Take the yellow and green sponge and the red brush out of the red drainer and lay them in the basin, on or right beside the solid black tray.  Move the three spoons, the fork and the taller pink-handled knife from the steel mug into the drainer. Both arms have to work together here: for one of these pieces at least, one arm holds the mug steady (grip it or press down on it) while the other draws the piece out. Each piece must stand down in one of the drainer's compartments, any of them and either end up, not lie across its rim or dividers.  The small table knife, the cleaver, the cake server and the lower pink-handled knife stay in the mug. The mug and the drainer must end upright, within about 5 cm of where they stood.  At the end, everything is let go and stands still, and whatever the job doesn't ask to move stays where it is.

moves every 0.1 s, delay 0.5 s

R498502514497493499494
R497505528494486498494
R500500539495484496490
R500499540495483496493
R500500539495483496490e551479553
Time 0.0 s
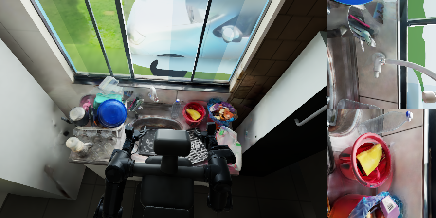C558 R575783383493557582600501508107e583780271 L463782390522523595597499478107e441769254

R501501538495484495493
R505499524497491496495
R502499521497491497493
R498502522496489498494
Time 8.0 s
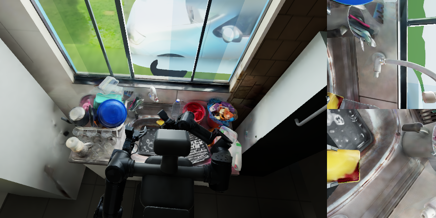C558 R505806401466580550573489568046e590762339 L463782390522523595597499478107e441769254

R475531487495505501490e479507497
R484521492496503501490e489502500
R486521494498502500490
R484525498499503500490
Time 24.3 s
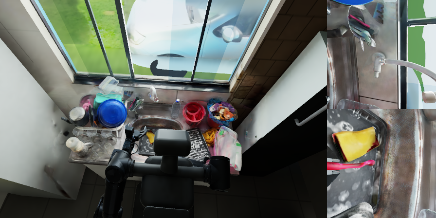C558 R500837374493569572600500509012e583780309 L463782390522523595597499478107e441769254

hold
hold
hold
hold
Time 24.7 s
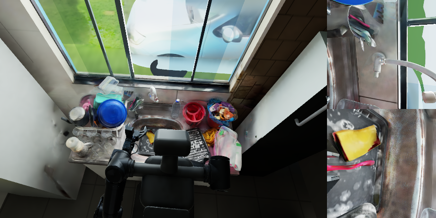C558 R500838374494568573600500508031e582780309 L463782390522523595597499478107e441769254

hold
hold
hold
R501485500501497498500 L498506505501497500491
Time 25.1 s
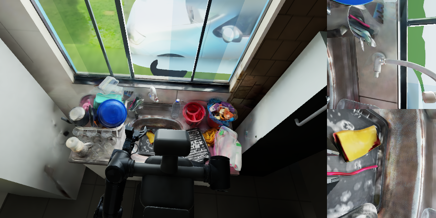C558 R500838373494569573600500508034e583780309 L463782390522523595597499478107e441769254

R502470500502494497500 L496513509501493500491
R501465503503494498500 L498516510500493500492e491504509
R502466504504492497500 L499515510501493500488e485504512
R502464504505491496500e512495505 L499516511502494501490
R503467505505492496500e509497502 L500516509501495500492
R503470509505491495500 L498517512501493499488e495507514
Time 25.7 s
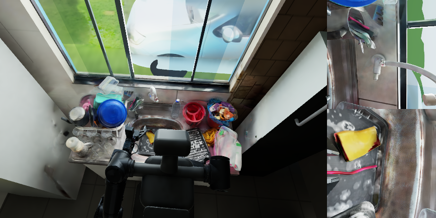C558 R500836373494569572600499510034e584780309 L462782391520523595598500479105e441769254

R504471512507488492500 L496519515502490499490e493509519
R505471519510487491500 L497523516502490501483
R504475519509486491500e512488518 L498523515501490500488
R505479519509486490500e511488516 L497523515501490499483e503511522
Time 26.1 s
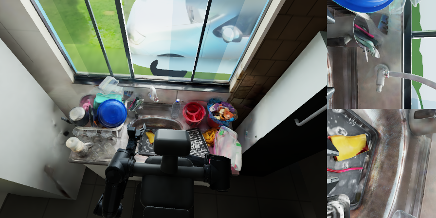C558 R500822374488565575598493521034e589778313 L461788395509521597600500490090e439771258

R506479519510487491500 L497522516502490500489e497510525
R506480519510487491500 L498522517502491501483
R505480519509487490500 L498522517502490500488
R505479519509487490496 L499513510501494500492e496505519
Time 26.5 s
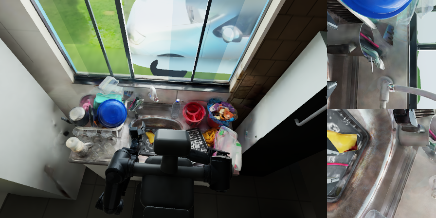C558 R501811378482560578592482535034e593774319 L458796400496519598600501504077e439775264

R505479519510487490495 L501504504e480500514
R506480519510487490500 L502498502
R505480519510487490500 L503500501
R506480519510487490500 Le485498508
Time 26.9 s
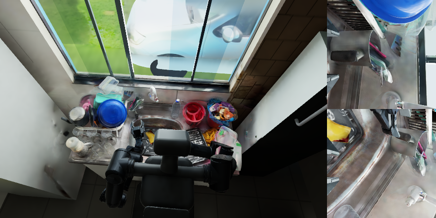C558 R503803385472552581578464550034e598767327 L455806407479516597598500521055e442779273

R505481518510487490500 Le481497509
R506481519510487490500
R506480518509487490500
R506481517509488490500
